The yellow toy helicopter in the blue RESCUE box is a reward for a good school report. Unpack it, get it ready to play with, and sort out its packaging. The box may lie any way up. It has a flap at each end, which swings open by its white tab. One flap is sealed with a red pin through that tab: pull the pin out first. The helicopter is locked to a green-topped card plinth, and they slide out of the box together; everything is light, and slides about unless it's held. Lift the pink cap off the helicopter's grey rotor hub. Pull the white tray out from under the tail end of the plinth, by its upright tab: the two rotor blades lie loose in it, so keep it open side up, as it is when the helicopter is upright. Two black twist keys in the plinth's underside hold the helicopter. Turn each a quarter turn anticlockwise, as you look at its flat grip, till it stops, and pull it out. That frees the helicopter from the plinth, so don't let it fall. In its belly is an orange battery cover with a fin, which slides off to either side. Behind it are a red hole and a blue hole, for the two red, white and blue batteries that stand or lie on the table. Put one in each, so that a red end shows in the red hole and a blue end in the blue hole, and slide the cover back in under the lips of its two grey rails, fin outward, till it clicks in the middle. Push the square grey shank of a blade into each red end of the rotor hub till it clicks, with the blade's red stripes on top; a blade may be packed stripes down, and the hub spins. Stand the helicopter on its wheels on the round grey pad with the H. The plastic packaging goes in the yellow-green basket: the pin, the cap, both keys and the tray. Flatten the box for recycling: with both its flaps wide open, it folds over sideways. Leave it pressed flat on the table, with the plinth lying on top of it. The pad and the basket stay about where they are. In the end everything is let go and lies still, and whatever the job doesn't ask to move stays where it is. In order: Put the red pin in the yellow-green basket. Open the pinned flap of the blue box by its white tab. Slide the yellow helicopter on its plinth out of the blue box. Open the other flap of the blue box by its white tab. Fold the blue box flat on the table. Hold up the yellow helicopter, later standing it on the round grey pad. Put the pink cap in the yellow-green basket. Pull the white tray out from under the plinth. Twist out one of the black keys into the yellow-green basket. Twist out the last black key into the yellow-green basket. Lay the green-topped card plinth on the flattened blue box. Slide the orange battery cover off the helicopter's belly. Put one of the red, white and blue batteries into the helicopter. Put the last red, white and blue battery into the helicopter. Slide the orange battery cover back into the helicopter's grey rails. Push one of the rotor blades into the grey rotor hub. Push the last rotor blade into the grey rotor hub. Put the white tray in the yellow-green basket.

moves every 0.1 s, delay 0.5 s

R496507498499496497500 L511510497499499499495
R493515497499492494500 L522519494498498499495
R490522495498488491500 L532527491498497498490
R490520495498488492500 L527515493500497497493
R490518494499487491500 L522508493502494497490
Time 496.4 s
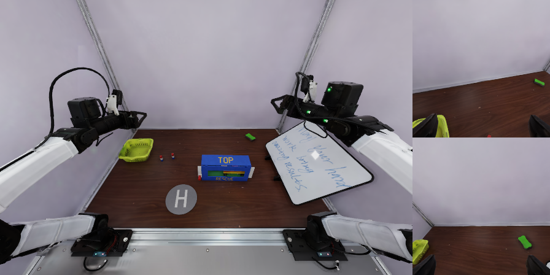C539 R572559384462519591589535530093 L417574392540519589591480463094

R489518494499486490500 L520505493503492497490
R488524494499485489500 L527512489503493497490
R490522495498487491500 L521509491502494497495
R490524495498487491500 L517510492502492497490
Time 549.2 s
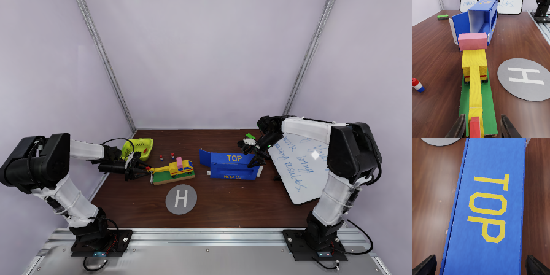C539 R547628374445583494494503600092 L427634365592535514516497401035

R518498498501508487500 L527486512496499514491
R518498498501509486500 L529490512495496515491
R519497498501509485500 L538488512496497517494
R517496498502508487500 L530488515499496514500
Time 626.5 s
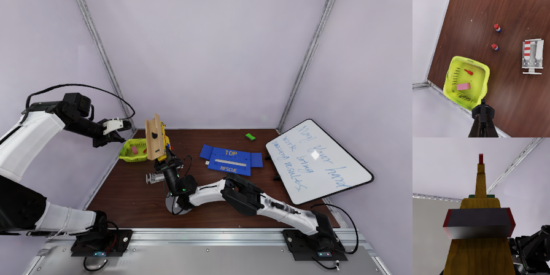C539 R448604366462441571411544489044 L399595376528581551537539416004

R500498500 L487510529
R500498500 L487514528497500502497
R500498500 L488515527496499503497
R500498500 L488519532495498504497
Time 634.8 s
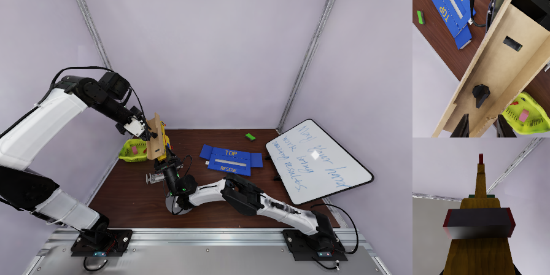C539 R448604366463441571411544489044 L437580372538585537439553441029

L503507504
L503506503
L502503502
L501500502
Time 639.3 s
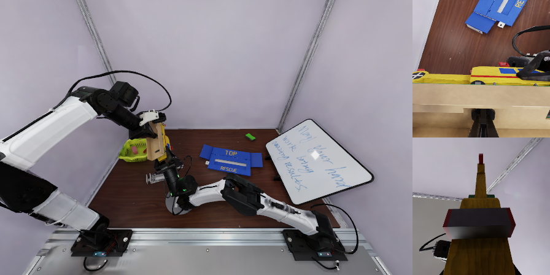C539 R448604365462440571411544489044 L438589375538584538535525409005

R499502501 L498492501
R499502501 L498491502
R499502501 L498491503
L499492503
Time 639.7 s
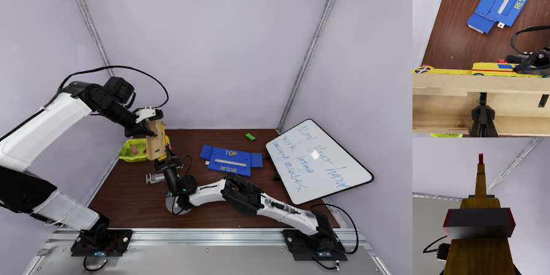C539 R448603365462440571410543489044 L436585373538584538535525410005

L500495502
L501498501
hold
hold
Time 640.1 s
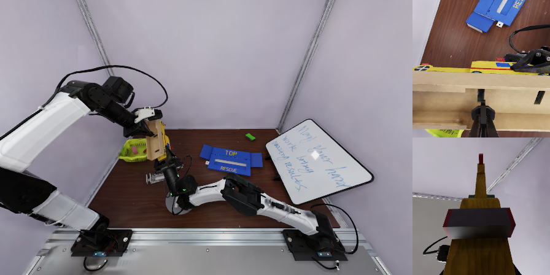C539 R448603365462440571411544489044 L435584373538584538536524410005

hold
L488492495501499499497
L477484490502497499497
L463488488502495498497
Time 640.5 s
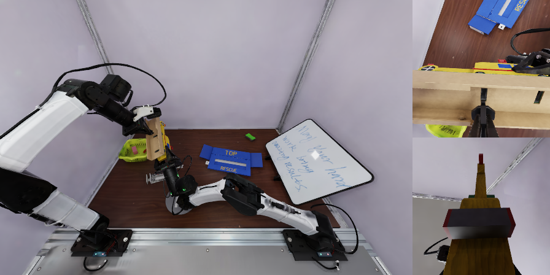C539 R448604365462441571411544489044 L435583373539584539536525410005

L458495486503494498497
L456507487501493498497
L471515491498496499497
L475522502496495499497
L475527512494493498497
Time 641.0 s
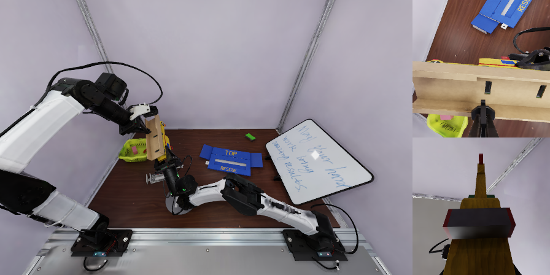C539 R448604365462441571411544489044 L432581373539583540539525411005

L469532517494489498497
L476523515496492498497
L482524521496492498497
L484527526495491498497
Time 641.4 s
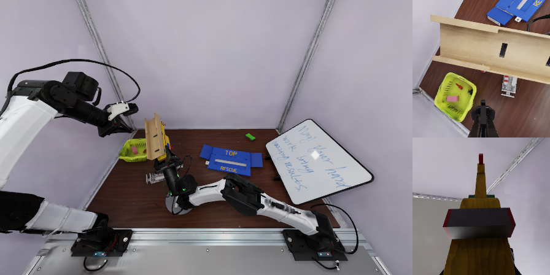C539 R448603365462441571411544489044 L416578369536579550550529418005

L480535531492488498497
L476541535489484498497
L476542536489483498497
L476542535489482499497
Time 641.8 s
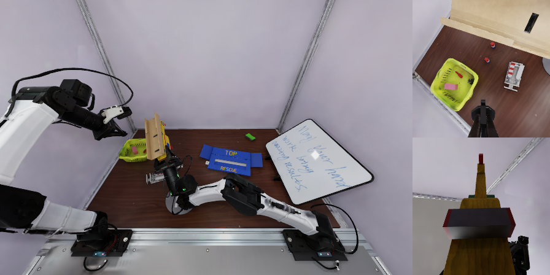C539 R448603365462441571411544489044 L407584371532581550560524424005

L476544534489481500497
L476546533489481500497
L476547532488481500497
L480539524490484501497
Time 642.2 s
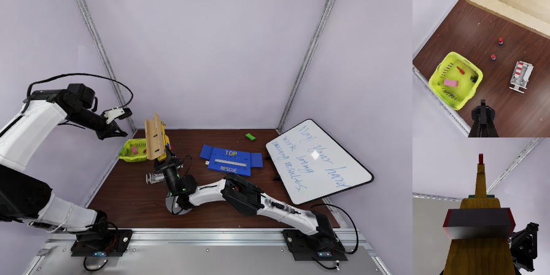C539 R448603365462441571411544489044 L402590379529583548567518428005

L480540522490485501497
L479539522491485502497
L477543525491484502497
L479538521492486502497
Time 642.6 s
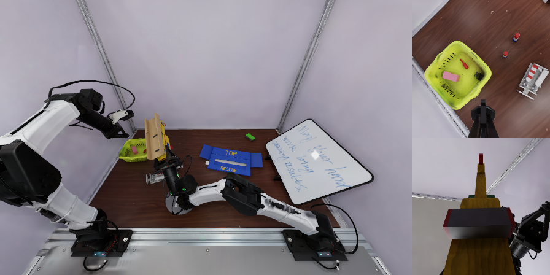C539 R448603365462441571411544489044 L396600388524586544577511437005

L479538520492487503497
L478536518493488503497
L475541520492487503497
L478536516493489503497
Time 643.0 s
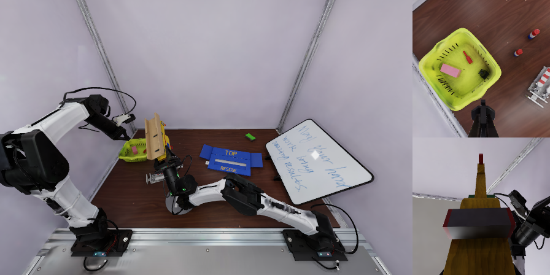C539 R448603365462441571411544489044 L392609393520590540583505445005

L478538514493489503497
L478538513494490503497
L477541513494490503497
L481534510495492503497
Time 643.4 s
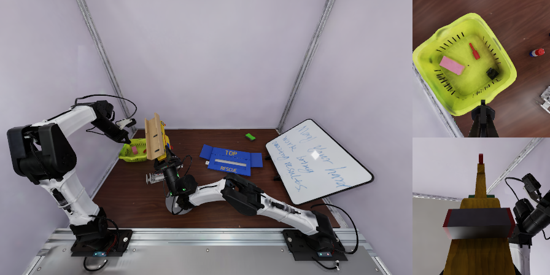C539 R448603365462441571411544489044 L388619398517593534588501453005

L486532507496494503497
L490528506497495503497
L492530505497496503497
L493532501496496502497
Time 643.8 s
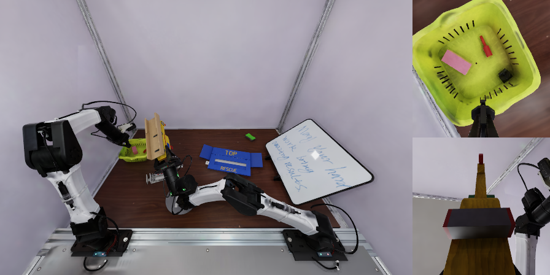C539 R448603365462441571411544489044 L382631402514595528592498462005

L495532498495497502497
L496530496495497502497
L496528496495497502497
L497529495495497502497
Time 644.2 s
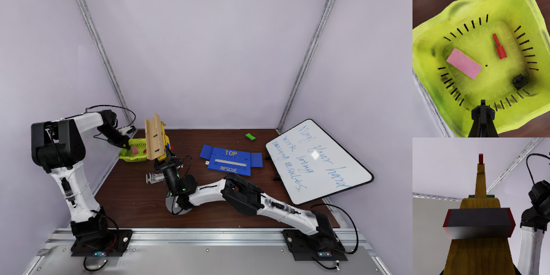C539 R448603365462441571411544489044 L378637405512595528594498465005

L497529494495497502497
L497529493495497502497
L497528494495497502497
L497525494495498502497
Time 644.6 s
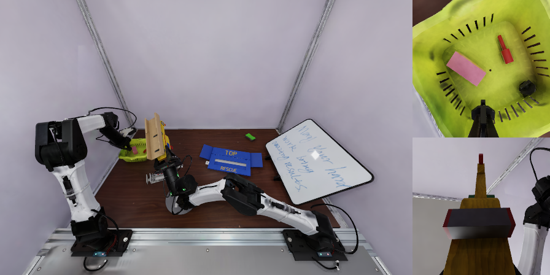C539 R448603365462441571411544489044 L378641407512595528594499466005

L497522493495498502497
L498520492495498502497
L498520492494498502497
L498519491494498502497
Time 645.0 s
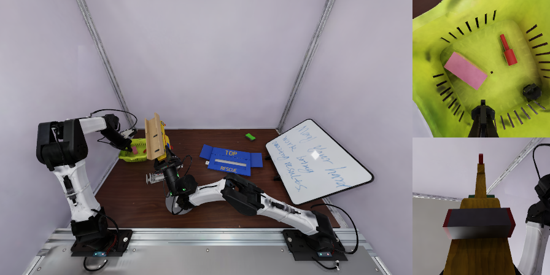C539 R448603365462441571411544489044 L378644407511595529594499466005

L498518492494498502497
L498517492495498502497
L498512494496498501497
L499505497
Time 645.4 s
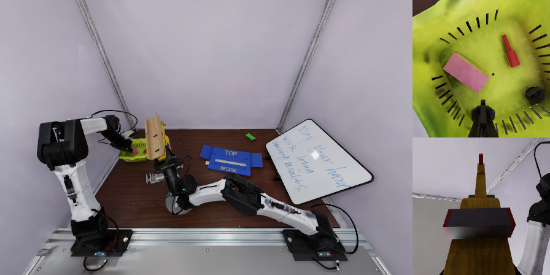C539 R448603365462441571411544489044 L378645407511595529594499466005

hold
L500498501
L500498501
L500498501
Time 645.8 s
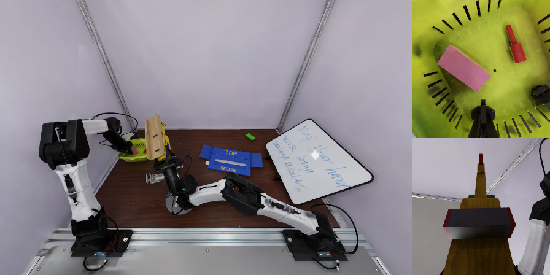C539 R448603365462441571411544489044 L377649405510596525595499468005

L500498501
L500498501
L501498501
L501498501
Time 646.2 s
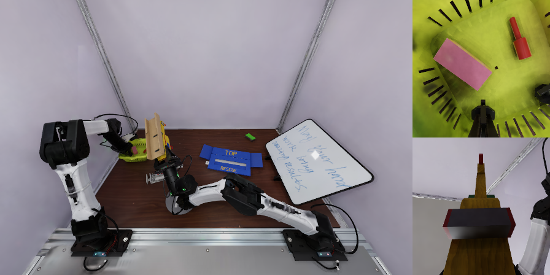C539 R448603365462441571411544489044 L377650405509597524595499469005

L501498501
L500498501
L500498501501500500520
L500498501501500500520
L501498501501500500518
L501498501
L500498501
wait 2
L500481498
L500463495
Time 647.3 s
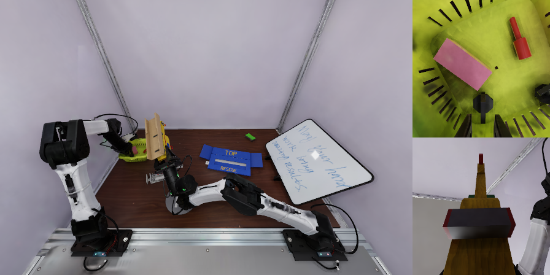C539 R448603365462441571411544489044 L377650405509597524595499469023

L503445485503495499511
L507432474506490498511
L514428460509483496521
L518433450509479494514
L523443446507477492523
L526448450506476491515
L529450455506477491524
